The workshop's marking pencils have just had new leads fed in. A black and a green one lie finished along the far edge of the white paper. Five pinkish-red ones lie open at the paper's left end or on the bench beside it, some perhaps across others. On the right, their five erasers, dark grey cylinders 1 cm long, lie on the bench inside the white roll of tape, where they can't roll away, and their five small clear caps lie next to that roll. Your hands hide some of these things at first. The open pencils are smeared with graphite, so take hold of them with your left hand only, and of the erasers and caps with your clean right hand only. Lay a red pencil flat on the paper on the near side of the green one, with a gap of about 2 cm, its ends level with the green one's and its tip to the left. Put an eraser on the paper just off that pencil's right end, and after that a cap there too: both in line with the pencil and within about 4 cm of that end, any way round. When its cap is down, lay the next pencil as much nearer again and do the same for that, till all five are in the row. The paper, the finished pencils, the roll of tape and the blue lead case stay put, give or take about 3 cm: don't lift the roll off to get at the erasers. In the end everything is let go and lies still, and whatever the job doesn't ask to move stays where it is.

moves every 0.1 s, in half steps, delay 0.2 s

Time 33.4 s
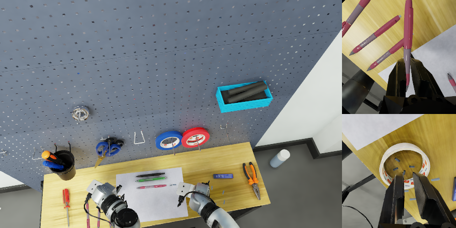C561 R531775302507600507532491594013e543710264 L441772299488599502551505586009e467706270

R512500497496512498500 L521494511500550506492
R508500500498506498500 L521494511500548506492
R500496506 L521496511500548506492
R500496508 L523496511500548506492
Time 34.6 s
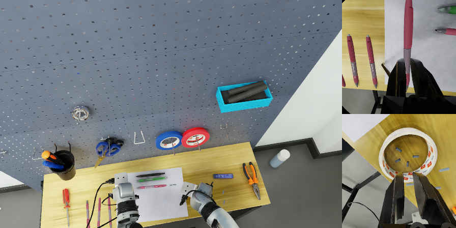C561 R535775300510599502540494592013e543710265 L454773302490599511599508513009e469714262

L523494515504548506492
L525498513504548504492
L525498511506550504492
L527498513506550504492
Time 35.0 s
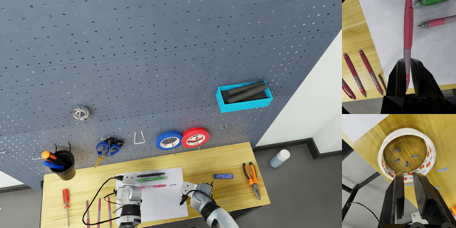C561 R535775300510599503540494592013e543710265 L458774303493599514598510484009e468716260

L527496513506548504492
L527496515506548502492
L527500511506548502492
L527500511506548502492
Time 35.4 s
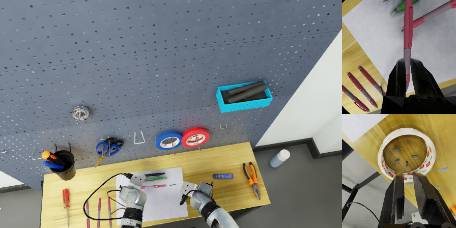C561 R535775300510599503540494592013e543710265 L462774304496598517591511460009e466718258

L529498512506548502492
L529498512506548502492
L532500510504548502492
L532500510504548500492
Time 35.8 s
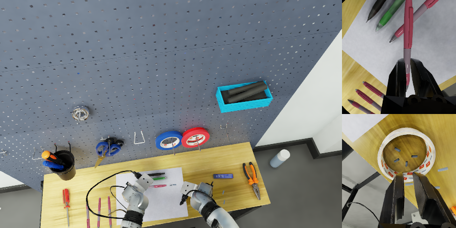C561 R535775300510599503540493592013e543710265 L467775305500598519576512436009e465719257

L530502510504548500492
L532500510506550498492
L532502508504546498493
L532500508504540496492
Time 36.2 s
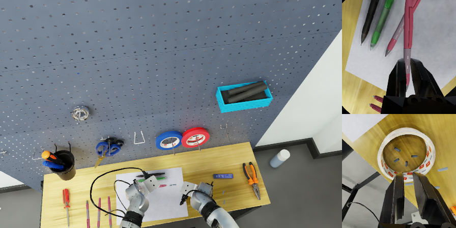C561 R535775300510599503540493592013e543710265 L471776307505598520554514417009e463719257

L526500505502532498493
L524496507504530496493
L522496509504532496493
L522496509504530496493
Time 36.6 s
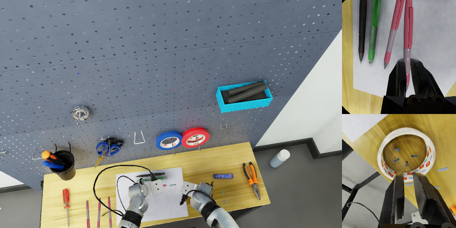C561 R535775300510599503540493592013e543710265 L475777307510598519534515407008e462719257

L520496507504528496493
L518496507504526496492
L514494507504518496493
L512494507502508496493
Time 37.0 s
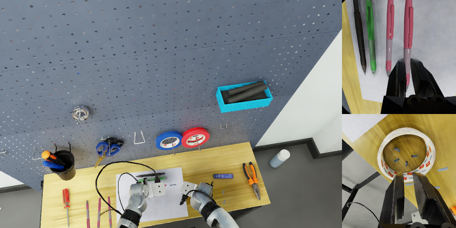C561 R535775300510599503540493592013e543710265 L477777308513598518517515403009e461719258

L510492507
L506492506
L506492506
L508492506
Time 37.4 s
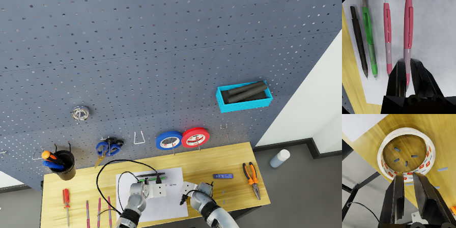C561 R535775300510599503540493592013e543710265 L478778308514598517511515402008e460718259

L506494504
L504496502
L502498502
hold
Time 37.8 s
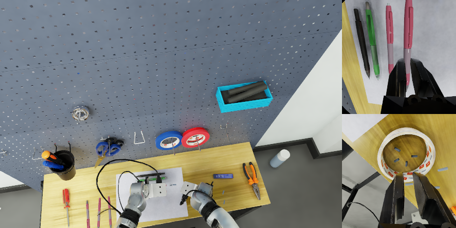C561 R535775300510599503540493592013e543710265 L478777308515597518511516402009e460718259

hold
hold
R500518500500502500500 L500510500
R502536500500504500500 L502520500
R504542502 L502526500
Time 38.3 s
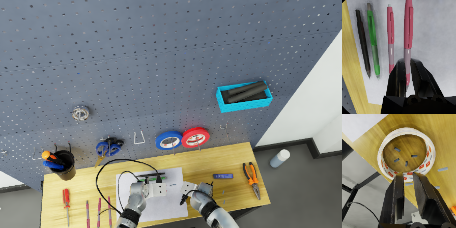C561 R535776300510599503540494592013e542710265 L478777308516597518511516402009e461718259

R504538498500506500500 L502524498
R502526496 L500520498
R500518498 L500514500
R498510498 L498508500
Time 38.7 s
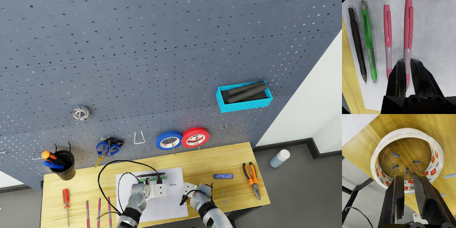C561 R535782300511599503542493591013e539712265 L479781308516597518511516402009e462717260

R496508496 L500504500
R494504498 L500502500
R494504496
R494504496500500502491 L500500502500500500514
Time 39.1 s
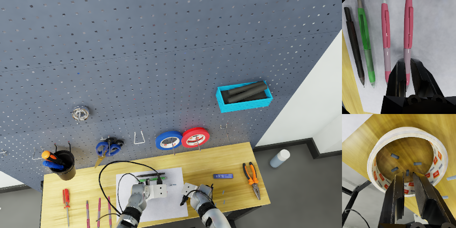C561 R536783300511599503543492590013e538712265 L479782308516597518511516402009e462716261

R494504496500500502491 L500500502500500500512
R494504494 L498500500500500500508
R498504494
R496492496 L500490500
